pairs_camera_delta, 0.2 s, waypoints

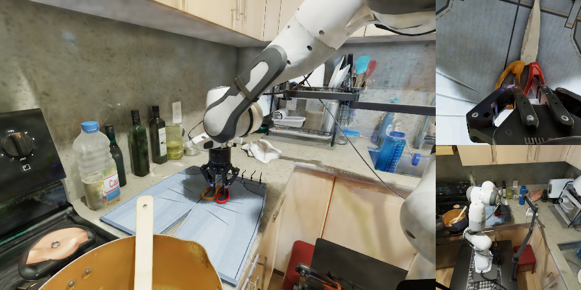R 5 157 735, -1 95 33, 96 9 -25, 26. Camera 432, 1 -94 -34

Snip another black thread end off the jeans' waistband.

position x=+8 y=+7 z=-18 rotation rx=+1.1 ry=+0.3 rz=+0.4 grip=-26
